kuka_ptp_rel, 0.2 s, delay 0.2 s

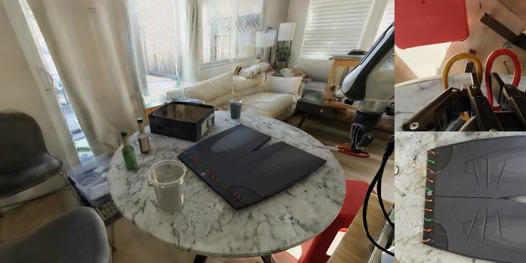R joints -48 5 -7 -147 2 150 -91, 249 -368 85, -2 2 -100, -55 84 3, 22. Camera 112 516 515, 72 -53 -45, -61 -79 -3

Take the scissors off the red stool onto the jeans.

PTP_REL {A1 1.80, A2 -1.50, A3 1.48, A4 -1.93, A5 -0.21, A6 0.42, A7 -1.94}
GRIP(0.2)
